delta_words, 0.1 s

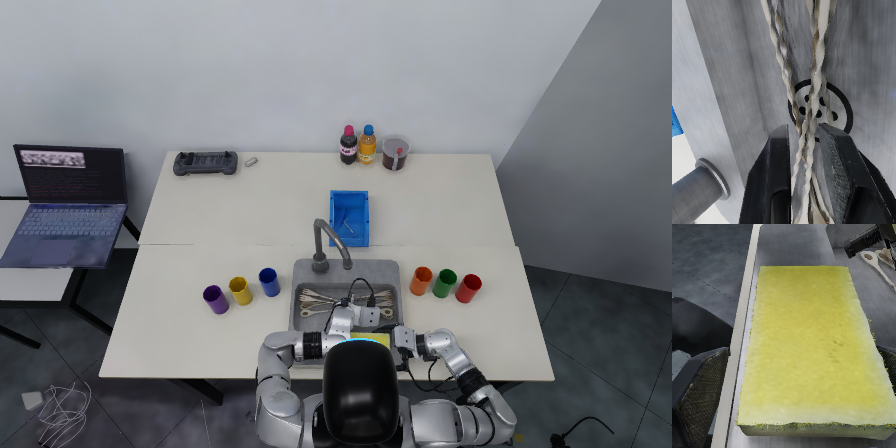R 99 1026 282, -92 39 2, 2 0 100, 83. L 23 1047 410, 9 81 57, -13 58 -80, 17. Camera 1086, 0 84 54, 100 1 0

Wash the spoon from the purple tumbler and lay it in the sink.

R up 11 tipaway 0 open 1 L up 10 tipaway 2 tipright 1 open 1
